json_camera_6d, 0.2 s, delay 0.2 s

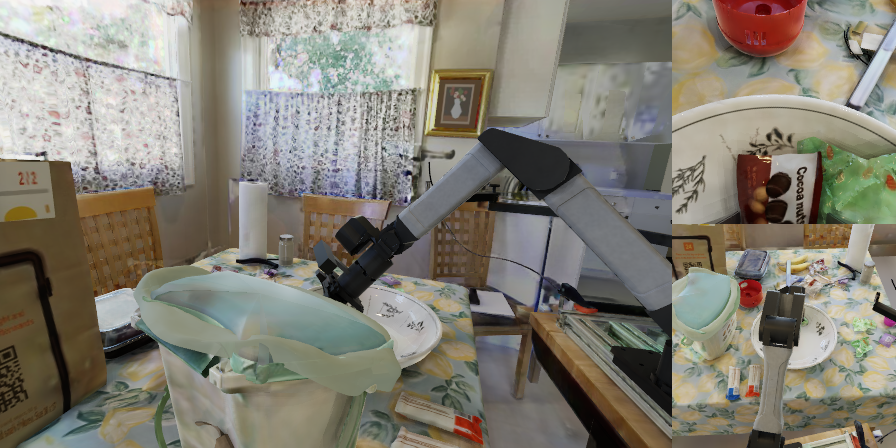R -11 221 689, -71 70 11, -17 -33 93, 74. Camera 405, 5 -97 -22
{"arm": {"position": [-0.011, 0.221, 0.689], "rotation": [-0.684, -0.638, -0.352, -0.174, -0.326, 0.929], "gripper": 0.074}}

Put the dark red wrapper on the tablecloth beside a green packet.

{"arm": {"position": [-0.007, 0.223, 0.686], "rotation": [-0.684, -0.614, -0.393, -0.173, -0.387, 0.906], "gripper": 0.074}}
